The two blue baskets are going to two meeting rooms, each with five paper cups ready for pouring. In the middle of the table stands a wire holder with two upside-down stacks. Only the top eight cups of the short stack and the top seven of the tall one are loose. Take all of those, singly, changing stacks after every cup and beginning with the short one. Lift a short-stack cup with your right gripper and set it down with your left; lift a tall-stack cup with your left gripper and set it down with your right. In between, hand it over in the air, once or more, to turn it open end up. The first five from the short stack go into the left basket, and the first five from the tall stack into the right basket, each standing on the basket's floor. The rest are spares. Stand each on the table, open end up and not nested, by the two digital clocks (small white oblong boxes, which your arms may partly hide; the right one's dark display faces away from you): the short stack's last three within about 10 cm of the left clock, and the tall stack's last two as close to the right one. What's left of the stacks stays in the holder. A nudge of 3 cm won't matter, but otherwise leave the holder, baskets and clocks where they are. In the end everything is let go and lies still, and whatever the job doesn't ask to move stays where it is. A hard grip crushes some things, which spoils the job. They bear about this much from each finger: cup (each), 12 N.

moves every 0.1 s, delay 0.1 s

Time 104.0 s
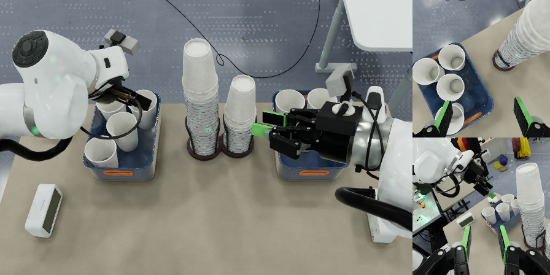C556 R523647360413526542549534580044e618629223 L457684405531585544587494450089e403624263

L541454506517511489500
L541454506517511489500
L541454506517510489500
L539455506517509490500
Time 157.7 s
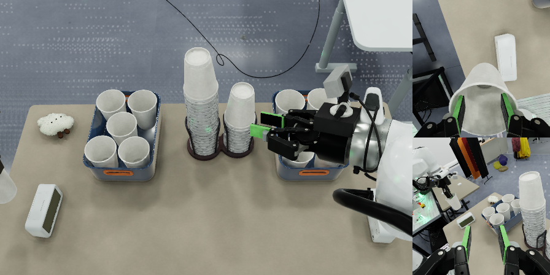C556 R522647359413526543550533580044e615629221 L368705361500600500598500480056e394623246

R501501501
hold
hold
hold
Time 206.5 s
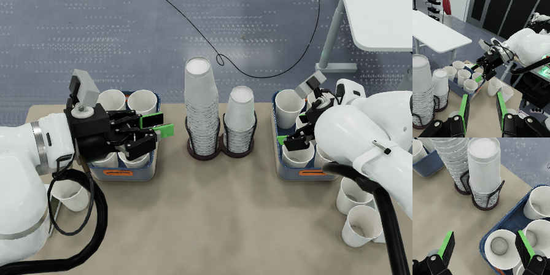C556 R547704397444571543566506575089e602623260 L481647360587525543549467419044e374629230

R459481546515489513500
R470485534512491510500
R480490524508494507500
R491494509503497503500
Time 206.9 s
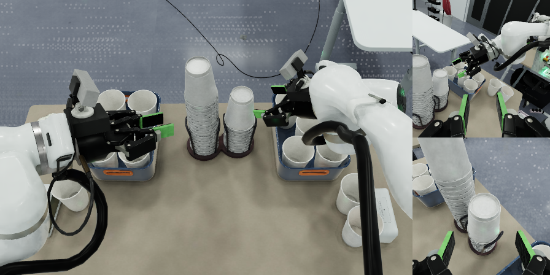C556 R532698413429553546555501584089e596626275 L481647360587525543549467419044e374629230

R497496502
hold
hold
hold
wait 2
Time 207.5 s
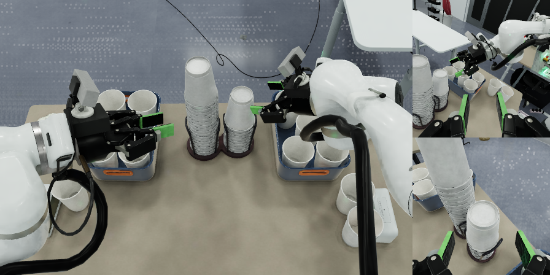C556 R530697415427551546553500585089e595627277 L481647360587525543549467419044e374629230

hold
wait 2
R488508507
R477515514
R469521521
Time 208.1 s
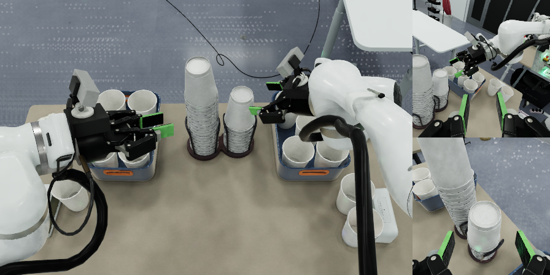C556 R528698415426551545553501585089e594627278 L481647360587525543549467419044e374629230

R470520522
R481511515501501500478
R490507509501501500478
R497506503501501501481
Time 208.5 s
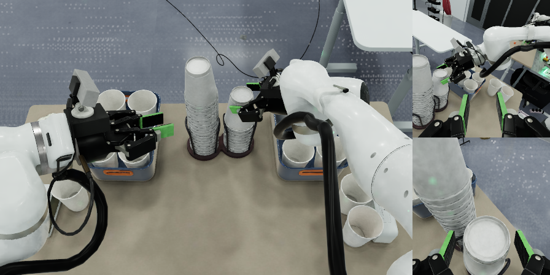C556 R518705422427551546553500585082e588632287 L481647360587525543549467419044e374629230

R499509502501500501492
R500513502
R500514502
R500511501
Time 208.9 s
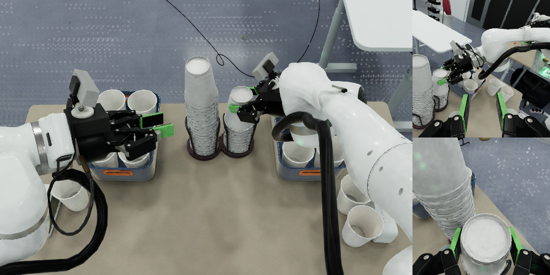C556 R517708422427550546553500585068e588633288 L481647360587525543549467419044e374629230

R500511501
R500498500
R500486500
R500462501
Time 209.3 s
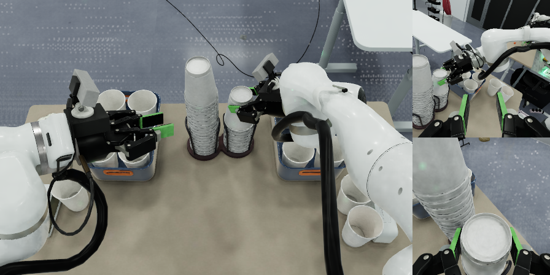C556 R517708422426549546553500585069e588633289 L481647360587525543549467419044e374629230

R500444500
R500442498
R500448498
R502462488
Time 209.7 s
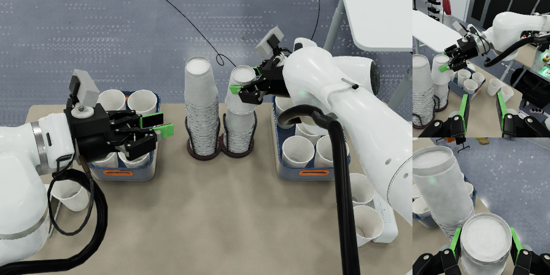C556 R517686422427550546553500585068e591629281 L481647360587525543549467419044e374629230

R505472477
R508490460489505507500
R508497452478510514500
R502498459475511517500
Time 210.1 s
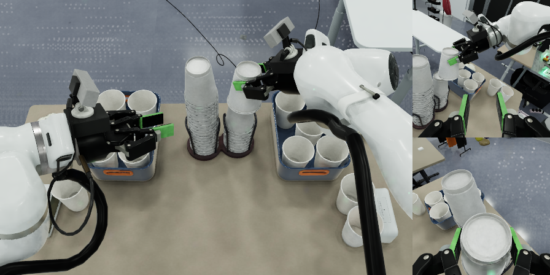C556 R519676411425550544557514581068e596625272 L481647360587525543549467419044e374629230

R496492470476512517500
R490489480476512517500
R489490481476511517500
R489487482476511518500
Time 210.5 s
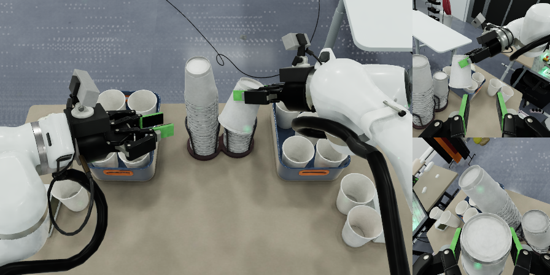C556 R518673399421547540561551560068e600623263 L481647360587525543549467419044e374629230

R490488482476511518500
R488488482476511517500
R488488482476512517500
R489487482476512517500
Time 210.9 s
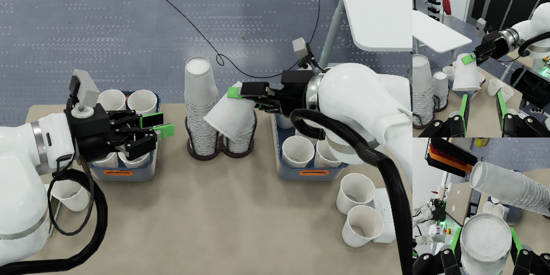C556 R513667390416540538549585520068e602623257 L481647360587525543549467419044e374629230

R490488482476512518500
R490488482476512518500
R490488483476512517500
R489488482477511516500
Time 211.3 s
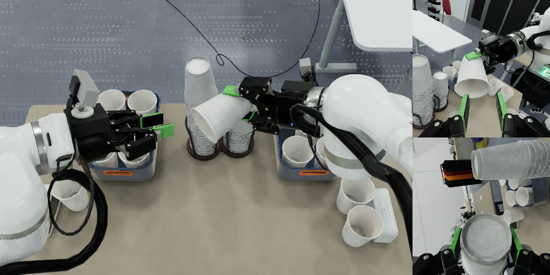C556 R509662383414532539525594479068e604622251 L481647360587525543549467419044e374629230

R489488483477511516500
R493492488483508512500
R495495492490506508500
R498497498495503504500
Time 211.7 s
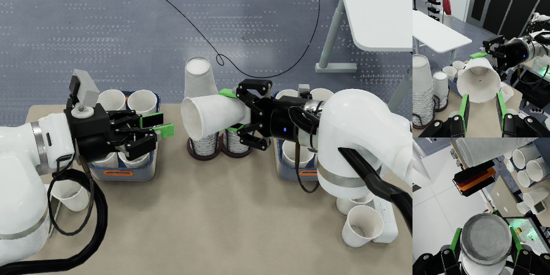C556 R505658376414527542503587450068e607623246 L481647360587525543549467419044e374629230

hold
hold
hold
hold
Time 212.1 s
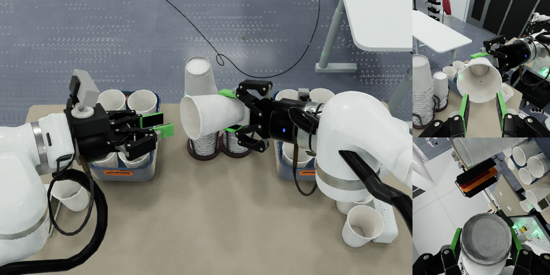C556 R505658376414526543500585448068e607623246 L481647360587525543549467419044e374629231

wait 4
L513506508499500501500
L525512517499499502500
L533514521
L531509518
L516502508501500500513
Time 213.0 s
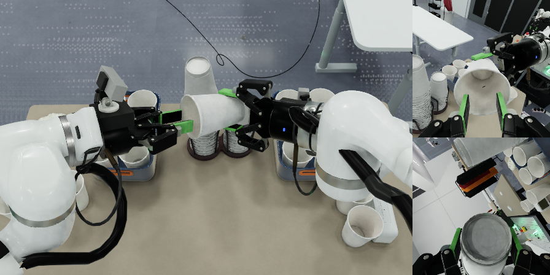C556 R505658376414526543500585448068e607623246 L491652365586528543551467420044e380626238

L505501504501500500513
L503501503500500500510
L507503504
L512504506
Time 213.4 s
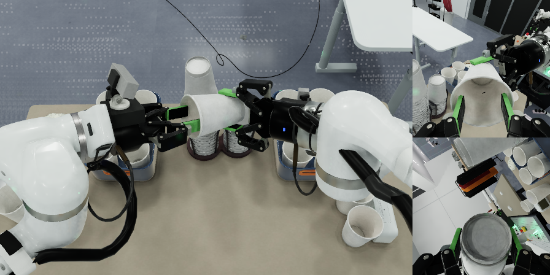C556 R505657376414526543500585448068e607623246 L494652367586528543551467420057e383625241

L514504507
L509503505
R496499496 L505503502
R495499496 L503502501
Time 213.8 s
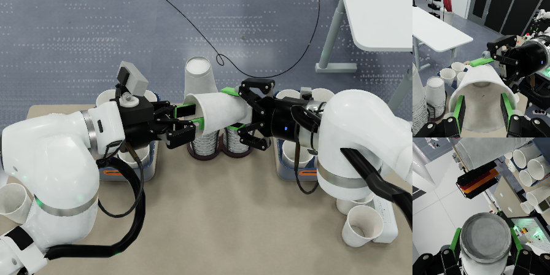C556 R506658377414526544500585448069e607623246 L497653369586528543551467420056e385624244

R496499496 L503502500
R497499497 L503502500
R497499497 L503502501
R497499497 L503502501
R497499497 L502502501
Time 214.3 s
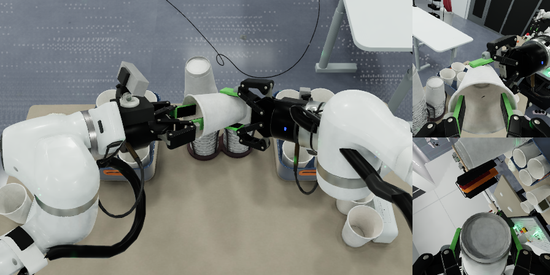C556 R506658377414526544500585448069e607623246 L497653369586528543550467420056e385624244

R497499497 L502501501
R498499497 L502501501
R498499498 L502501501
R498499498 L502501501
R498499498 L502501501
R498499498 L502501501
R498499498 L502501501
R498499498 L502501501
R498499498 L502501501
R499500498 L502501501
R499500498 L502501501
R499500498 L502501501
R500499497500500500521 L501501500
R501499497500500500521 L499501500
R513496492500500500519 L482497492
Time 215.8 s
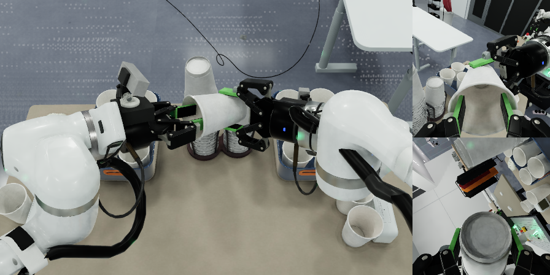C556 R505657376413526543500585448075e607623245 L498653369586528543550467420056e385624243

R530495492500501500509 L465493485499499502500
R536493487 L449503480493497507500
R533493486 L448518482488494513500
R529496488 L446532487484491519500
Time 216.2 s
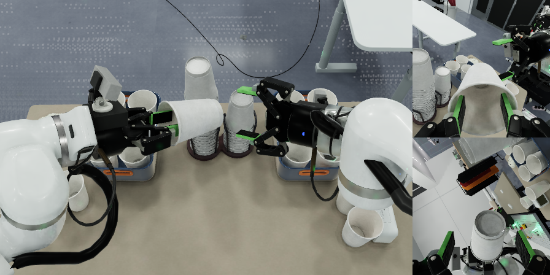C556 R512654372413525543499586448089e611624239 L486652364584532544553466422056e379626235

R530495489 L444535487482490521500
R525497492 L440537487481490522500
R518499494 L441536488481490521500
R508502499 L443535488482491520500
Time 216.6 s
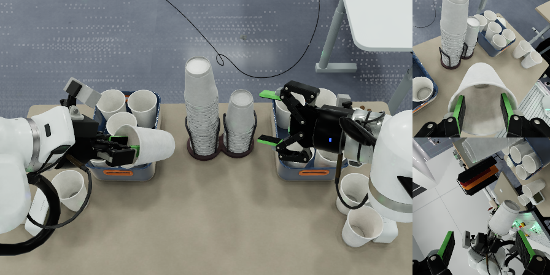C556 R522651367413525543500586448089e616626231 L463667359565564541572466440056e385630220

R506502502 L443535488483491520500
R505502503 L442535488484491519500
R505502503 L443535489484491519500
R505502502 L442535489485491518500
